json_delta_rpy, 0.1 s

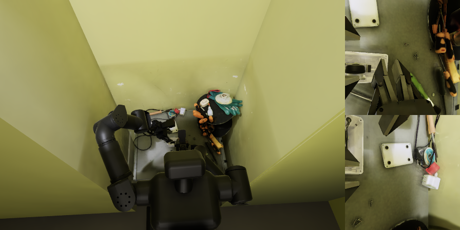R 399 -25 54, 72 -1 -69, 0 -100 1, 23. L 417 48 82, 1 -53 -85, -100 -4 1, 52. Camera -171 35 1303, 53 -1 -85, -5 -100 -2

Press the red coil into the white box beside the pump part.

{"right": {"position": {"x": 0.0, "y": 0.5, "z": 2.2}, "rotation": {"roll": 0.1, "pitch": -0.2, "yaw": 0.0}, "grip": 0.22}, "left": {"position": {"x": 7.9, "y": 4.2, "z": 1.5}, "rotation": {"roll": 1.6, "pitch": -0.1, "yaw": 0.3}, "grip": 0.53}}
